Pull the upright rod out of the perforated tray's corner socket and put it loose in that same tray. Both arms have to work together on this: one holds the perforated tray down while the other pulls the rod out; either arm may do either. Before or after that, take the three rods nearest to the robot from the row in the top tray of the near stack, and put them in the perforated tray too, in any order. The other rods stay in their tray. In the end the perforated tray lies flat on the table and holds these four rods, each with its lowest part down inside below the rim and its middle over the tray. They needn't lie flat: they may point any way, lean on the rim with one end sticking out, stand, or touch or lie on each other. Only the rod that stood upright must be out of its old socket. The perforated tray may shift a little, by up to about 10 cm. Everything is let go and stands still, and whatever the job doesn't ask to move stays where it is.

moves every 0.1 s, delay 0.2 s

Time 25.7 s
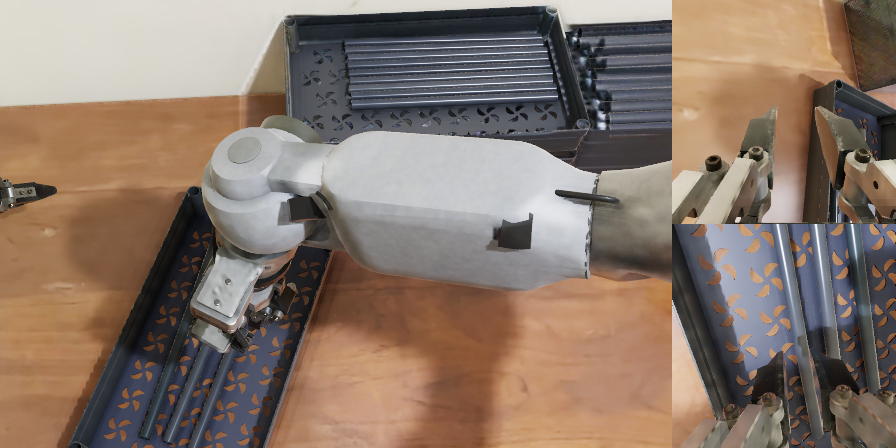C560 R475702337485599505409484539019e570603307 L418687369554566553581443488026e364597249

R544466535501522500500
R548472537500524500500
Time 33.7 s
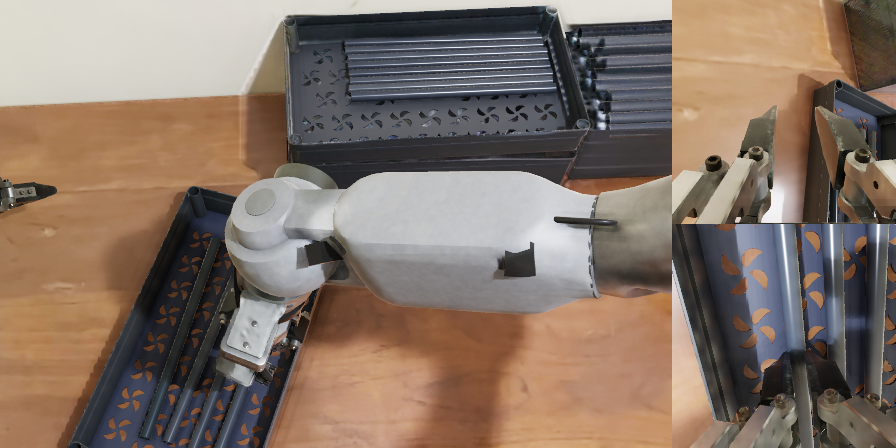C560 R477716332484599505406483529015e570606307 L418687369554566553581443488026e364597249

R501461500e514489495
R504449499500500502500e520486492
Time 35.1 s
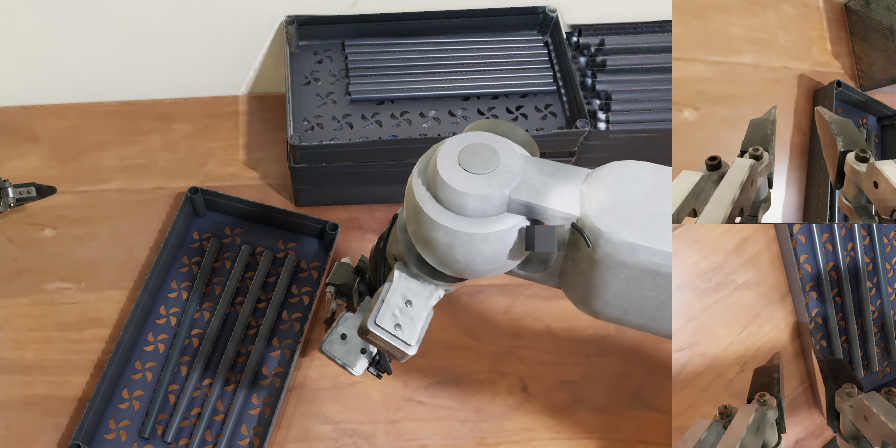C560 R500685324470595508414470540022e607601287 L418687369554566553581443488026e364597249

hold
hold
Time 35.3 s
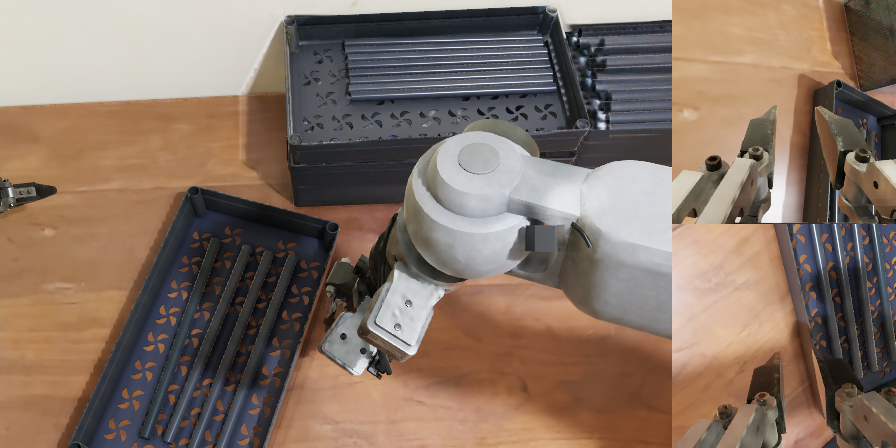C560 R500685324470595508414470540022e607601287 L418687369554566553581443488026e364597249

hold
hold
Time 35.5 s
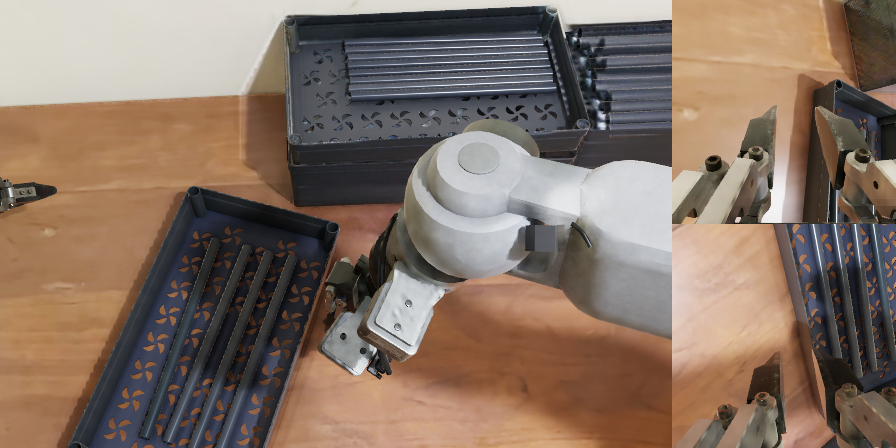C560 R500685324470595508414469540022e607601287 L418687369554566553581443488026e364597249

hold
hold
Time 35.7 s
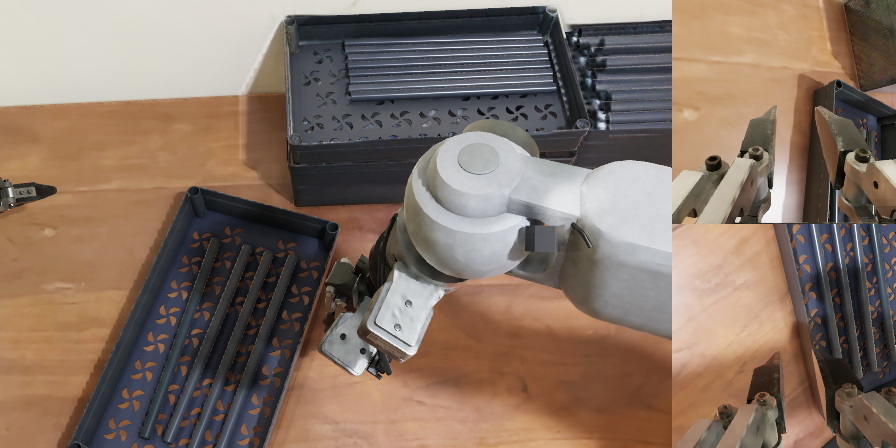C560 R500685324470595508414469540022e607601287 L418687369554566553581443488026e364597249

hold
hold
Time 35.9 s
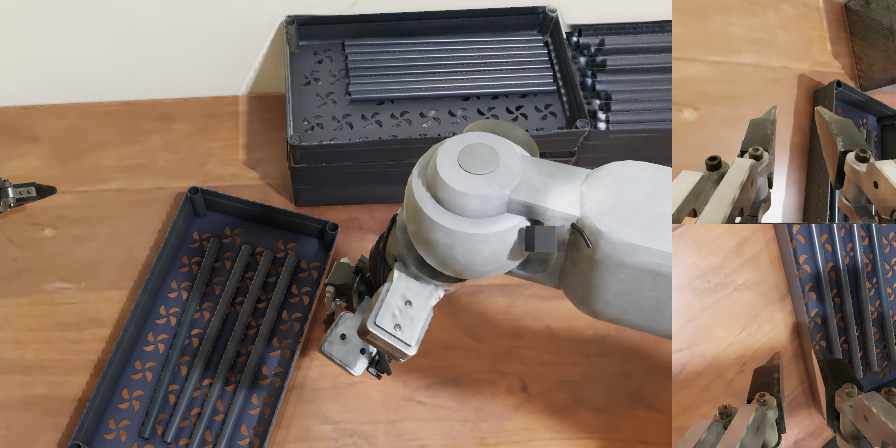C560 R500685324470595508414469540022e607601287 L418687369554566553581443488026e364597249

hold
hold
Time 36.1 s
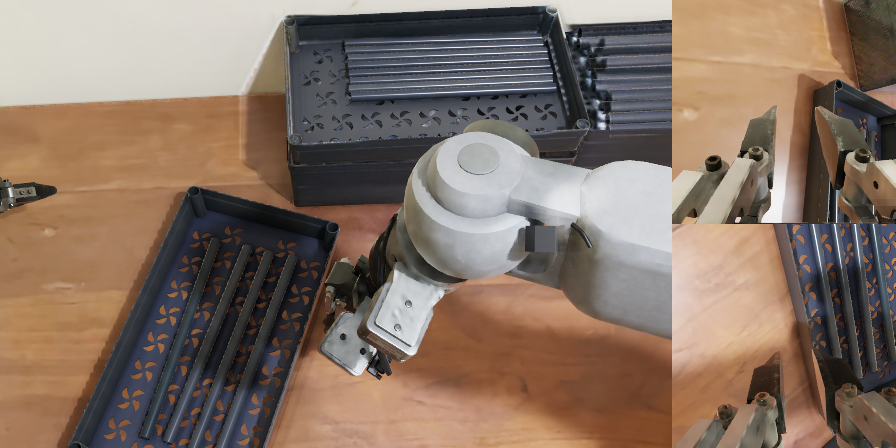C560 R500685324470595508414469540022e607601287 L418687369554566553581443488026e364597249

done
